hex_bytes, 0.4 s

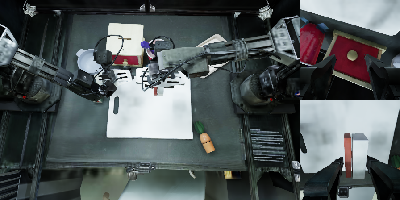R 38 599 212, 1 100 9, 100 -1 -4, 32. L -105 699 322, 26 63 73, -94 35 4, 50. Camera 775, 1 97 26, 100 -1 0

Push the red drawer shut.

800800800800800800FFF8468248727FF7F47F82BD
